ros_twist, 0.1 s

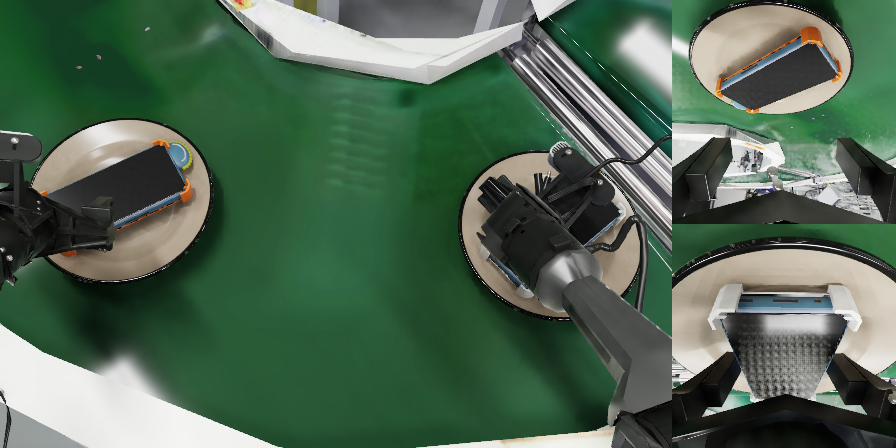R 396 -214 69, 38 -34 -86, 67 74 0, 79. L 295 316 191, 67 2 -74, -4 100 0, 83. Camera 11 8 871, 41 3 -91, 14 -99 3

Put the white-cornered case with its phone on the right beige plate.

right_twist: {linear: {x: 0.001, y: -0.001, z: -0.005}, angular: {x: 0.00, y: 0.00, z: 0.00}}
right_gripper: {position: 0.084}
left_twist: {linear: {x: 0.000, y: 0.000, z: 0.000}, angular: {x: 0.00, y: 0.00, z: 0.00}}
left_gripper: {position: 0.084}
